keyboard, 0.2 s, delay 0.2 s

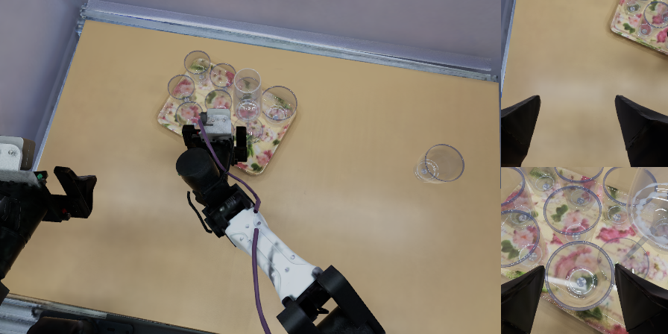R -66 688 256, 3 33 94, 100 0 -4, 75. L -322 548 120, 6 52 85, 100 0 -8, 82. Camera 757, 0 97 24, 100 0 0

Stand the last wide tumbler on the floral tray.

R> d6 r23 s13
